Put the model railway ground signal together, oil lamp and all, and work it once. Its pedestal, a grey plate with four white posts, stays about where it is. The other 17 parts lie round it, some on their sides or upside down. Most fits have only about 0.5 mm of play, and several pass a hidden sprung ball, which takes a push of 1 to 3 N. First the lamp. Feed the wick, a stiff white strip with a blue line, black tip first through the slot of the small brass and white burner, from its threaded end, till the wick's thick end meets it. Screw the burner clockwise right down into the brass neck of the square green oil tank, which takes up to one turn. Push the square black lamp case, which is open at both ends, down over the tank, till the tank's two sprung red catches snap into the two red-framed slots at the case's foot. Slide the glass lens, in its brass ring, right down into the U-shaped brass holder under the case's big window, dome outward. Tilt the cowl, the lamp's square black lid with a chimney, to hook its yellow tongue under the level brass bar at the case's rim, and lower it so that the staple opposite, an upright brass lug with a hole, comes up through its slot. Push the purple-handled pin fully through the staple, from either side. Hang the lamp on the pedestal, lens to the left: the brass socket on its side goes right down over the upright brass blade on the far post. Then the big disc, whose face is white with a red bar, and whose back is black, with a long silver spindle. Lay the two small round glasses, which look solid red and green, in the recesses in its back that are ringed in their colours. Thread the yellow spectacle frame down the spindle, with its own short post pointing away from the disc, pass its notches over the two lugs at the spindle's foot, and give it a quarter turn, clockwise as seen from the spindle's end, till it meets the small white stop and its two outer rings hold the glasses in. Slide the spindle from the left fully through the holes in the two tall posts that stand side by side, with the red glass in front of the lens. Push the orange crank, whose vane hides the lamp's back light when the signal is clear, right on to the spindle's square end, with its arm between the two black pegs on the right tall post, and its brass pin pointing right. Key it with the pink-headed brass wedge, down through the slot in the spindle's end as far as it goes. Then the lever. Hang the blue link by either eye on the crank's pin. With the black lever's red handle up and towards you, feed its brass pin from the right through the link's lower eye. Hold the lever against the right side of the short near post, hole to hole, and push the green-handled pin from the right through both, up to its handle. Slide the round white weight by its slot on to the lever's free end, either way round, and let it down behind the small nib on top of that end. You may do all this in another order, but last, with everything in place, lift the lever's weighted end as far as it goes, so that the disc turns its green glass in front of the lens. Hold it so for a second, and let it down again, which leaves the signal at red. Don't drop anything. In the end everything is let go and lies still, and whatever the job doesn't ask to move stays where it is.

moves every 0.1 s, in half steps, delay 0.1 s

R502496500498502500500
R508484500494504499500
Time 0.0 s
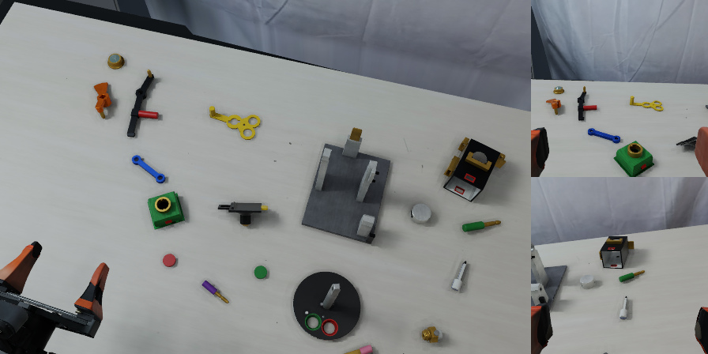C565 R574680263530524592593513466100 L427669302533513593594493467100

R515466503485508499500
R526446506479512499500
R538434513473516498500
R546430522467516502500
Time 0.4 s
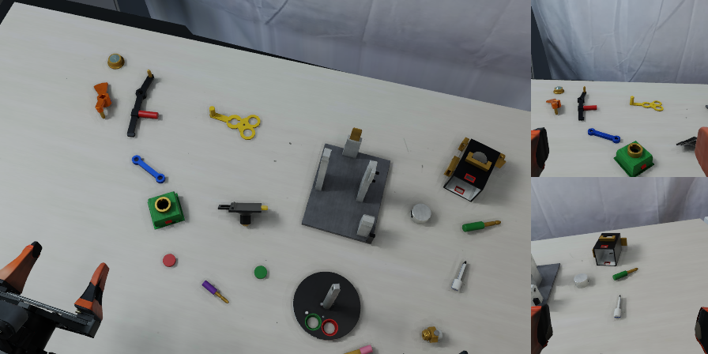C565 R578672264536534587590511459100 L427669302533513593594493467100

R559432531466518502500
R569438539464516503500
R576448543464514503500
R574458544466512506500
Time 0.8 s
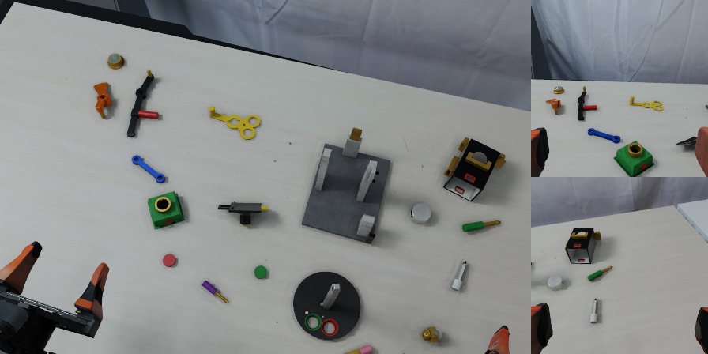C565 R589662270543551574586504448100 L427669302533513593594493467100

R570470541473510509500
R559482533479508507500
R543490523484504504500
R524496513490502502500
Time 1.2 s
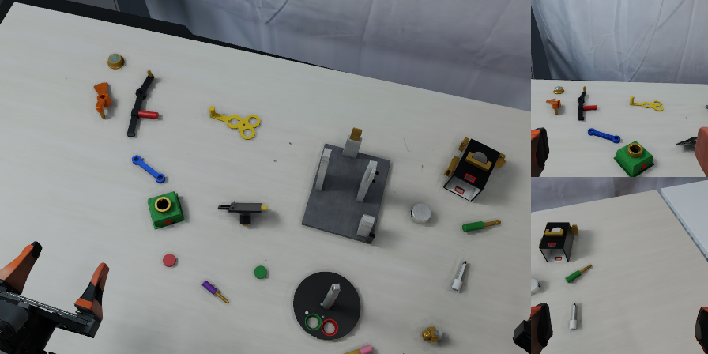C565 R598659274544561566583501444100 L427669302533513593594493467100

R512498505
R507498502
R506496501
R507496502
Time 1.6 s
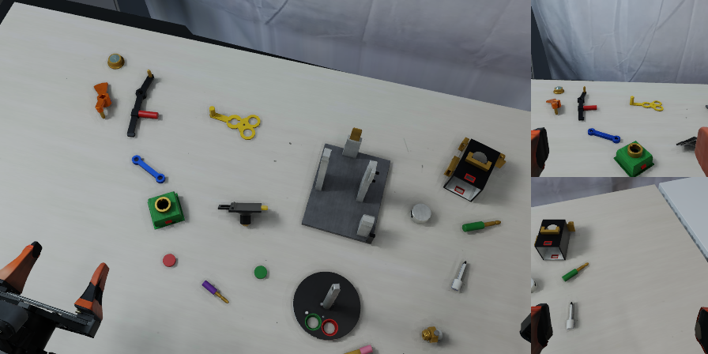C565 R598659275543562565583501444100 L427669302533513593594493467100

R507496502
R504498501
hold
hold
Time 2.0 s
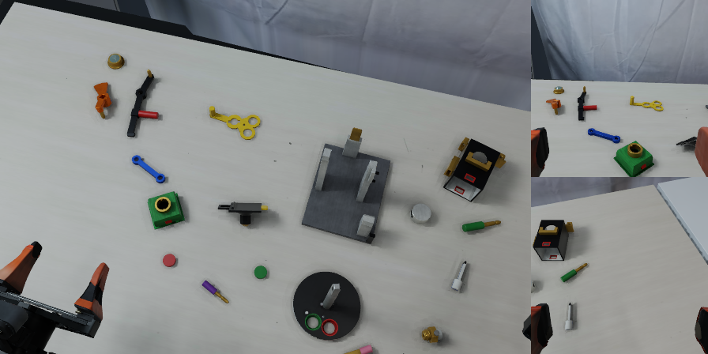C565 R599659275544562565583500444100 L427669302533513593594493467100

hold
R494512508500502510460
R489524513498506519460
R480542519495510532461
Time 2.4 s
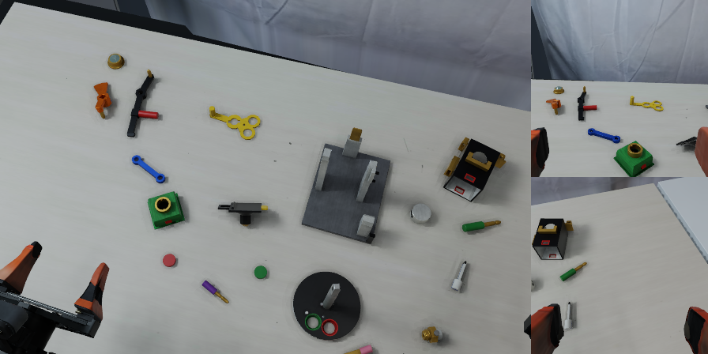C565 R599660275542564564582502443066 L427669302533513593594493467100

R473552523493514541480
R469558524490518544492
R466560523490520542500
R464560521488522542500
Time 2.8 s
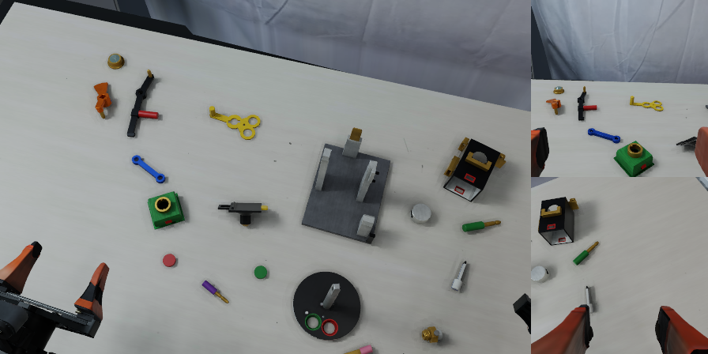C565 R594669279531576557575517436046 L427669302533513593594493467100

R465560517485522539500
R464560513482524537500
R462560511482526535500
R461560507479528534500
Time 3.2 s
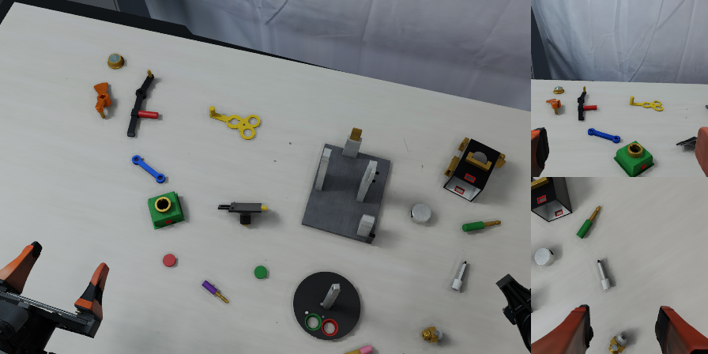C565 R587680282519587545560526424046 L427669302533513593594493467100

R460560504477528532500
R459558500476528528500
R458558496473530525500
R457560494473532523500
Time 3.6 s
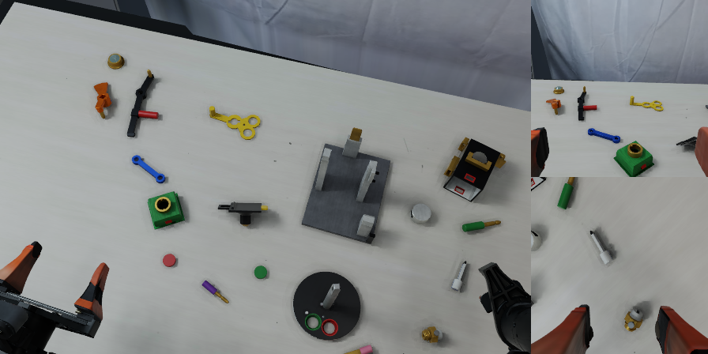C565 R580690283509596528540523411046 L427669302533513593594493467100

R457560492470532522500
R458564488469532518500
R459560485470530513500
R470544487478522510500
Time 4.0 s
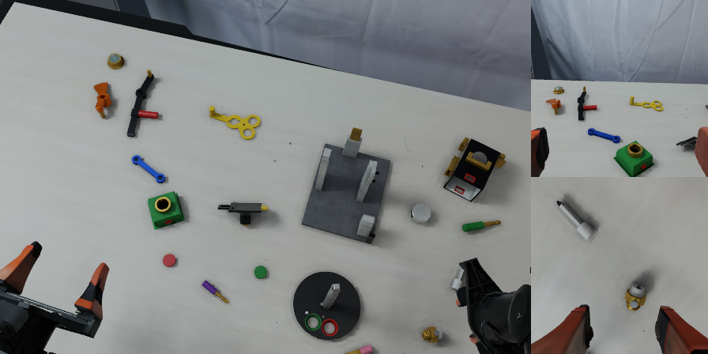C565 R573700282502599512522511403046 L427669302533513593594493467100

R480538486485516506500
R485536489488510503500
R485536489490508502500
R487534487490508502500
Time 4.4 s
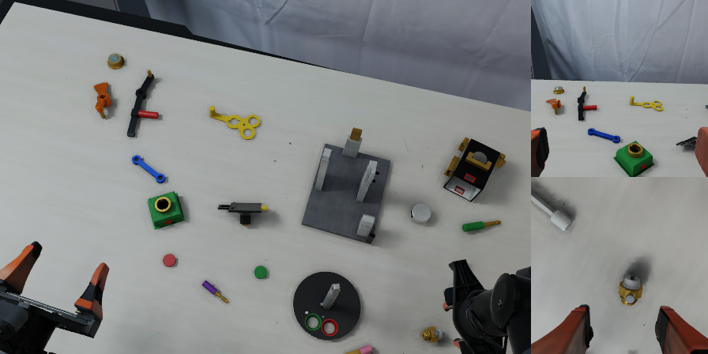C565 R571704281500600506516506401046 L427669302533513593594493467100

R487530487492508500500
R489526488492506500500
R489524488494504501500
R491524488494504501500
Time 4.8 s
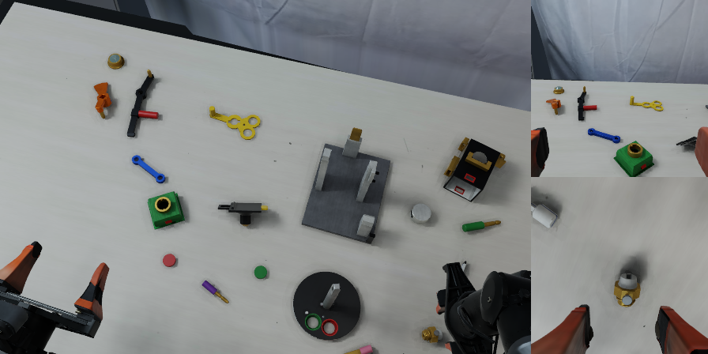C565 R570708281500600503513503401046 L427669302533513593594493467100

R491524488494504499500
R491520490494504499500
R491514490
R493510489
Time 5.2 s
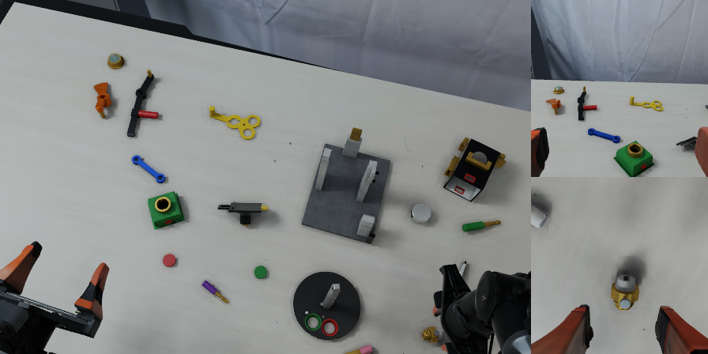C565 R569710280499600501511501401046 L427669302533513593594493467100

R496506491
R496506491
R496506491
R498506492
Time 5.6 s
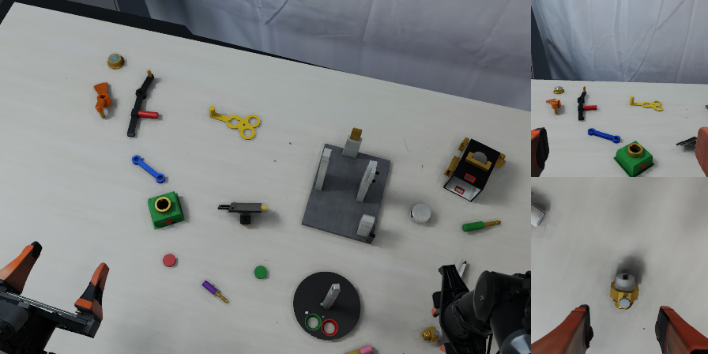C565 R569711280499600500510500401046 L427669302533513593594493467100

R501504494
hold
hold
hold
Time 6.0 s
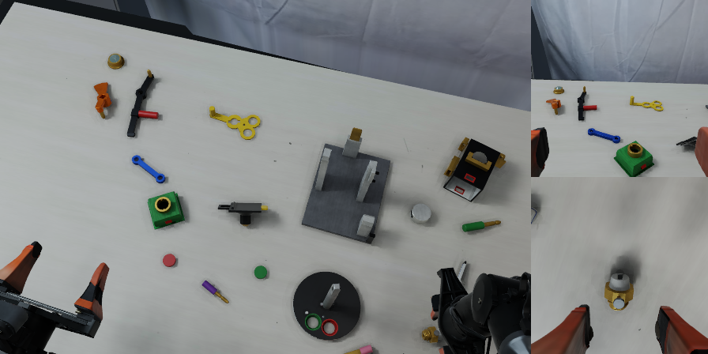C565 R569711279500600499510499401046 L427669302533513593594493467100

hold
R498518500500506500500
R499534502500510498500
R499534502500508498500
R499532502
R500528502
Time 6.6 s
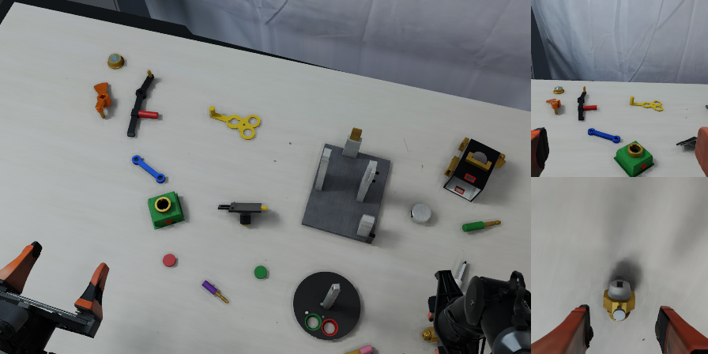C565 R569716280501600499507499400046 L427669302533513593594493467100

R500528500
R500524500
R500514500
R500512500
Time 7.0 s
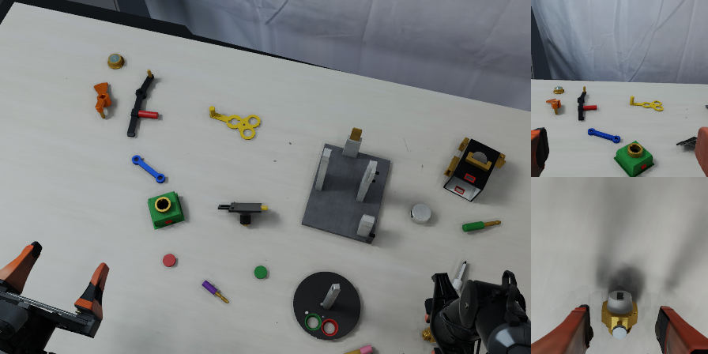C565 R569720280501600499507499400046 L427669302533513593594493467100

R498514500
R498518500
R498516500
R500512500
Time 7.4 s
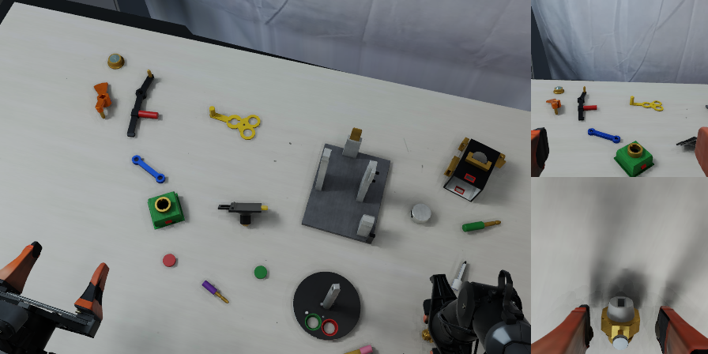C565 R569722280501600499507499400046 L427669302533513593594493467100

R500508500
R498504499
hold
hold
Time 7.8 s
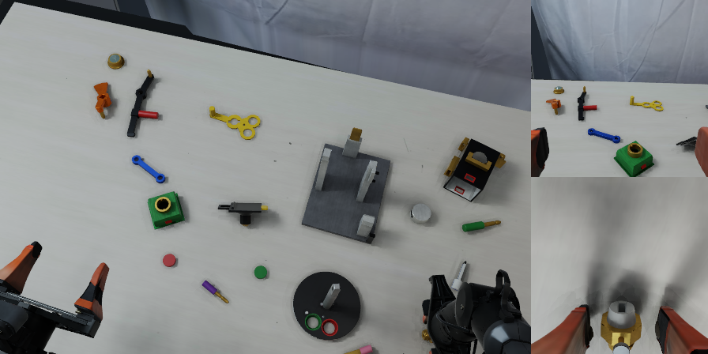C565 R569723280501600499507499400046 L427669302533513593594493467100

R500502500500502502460
R500500500500502502460
R498500500500502502470
R498500499498500500476
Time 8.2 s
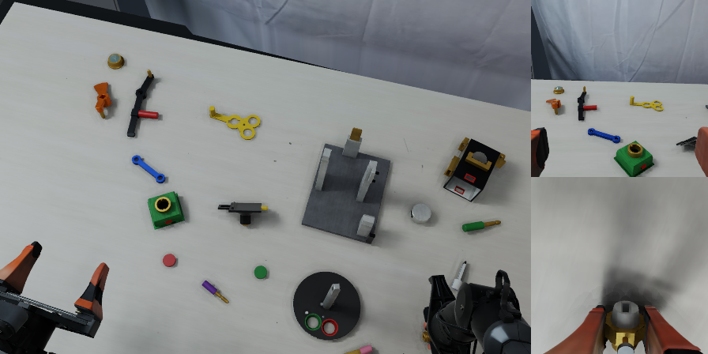C565 R569723280501600499507499400025 L427669302533513593594493467100

R498500499498500500476
R500500500500500500476
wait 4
R500488500
R500474502
R499456506
R500440510504498499490
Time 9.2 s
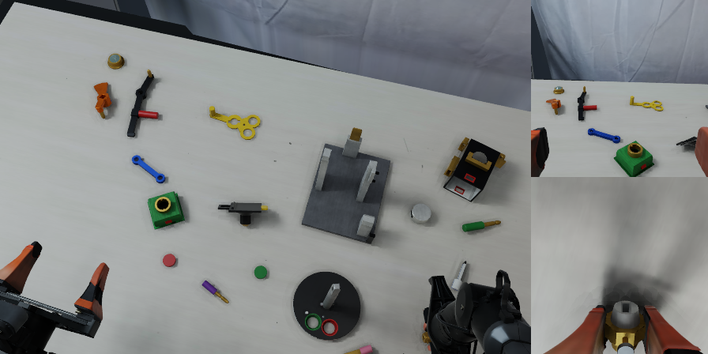C565 R568722279501600498507498400025 L427669302533513593594493467100

R497428523508490498490
R493420532510484498490
R487420546514474497490
R482422554516466496490
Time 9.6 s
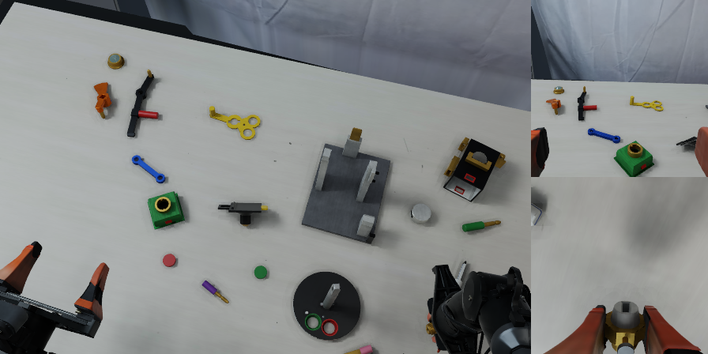C565 R567710284501600503515503401025 L427669302533513593594493467100

R475424559519458493490
R470426563521456493490
R464428564521454493490
R462430565521452493490
